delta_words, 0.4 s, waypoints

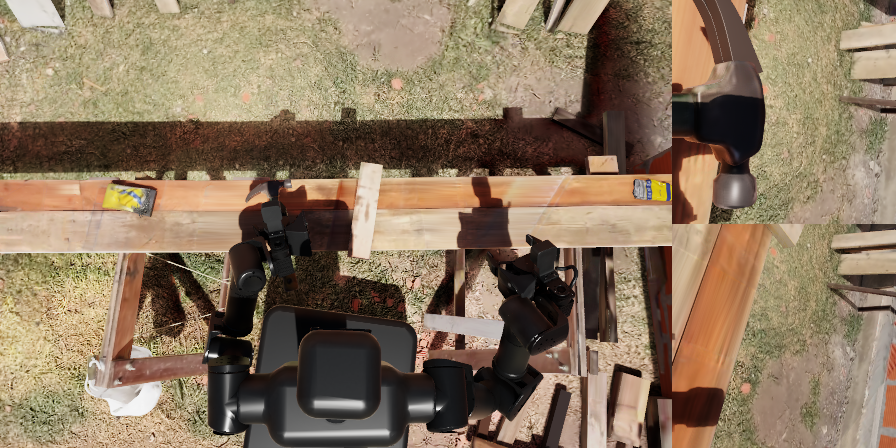R 434 1271 211, -33 58 75, 92 2 39, 105. L -167 1393 327, -17 63 75, 98 1 21, 22. Camera 1471, 0 98 20, 100 0 0

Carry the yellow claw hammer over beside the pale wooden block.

L right 117 down 9 away 3 tipnear 1 cw 7 close 22
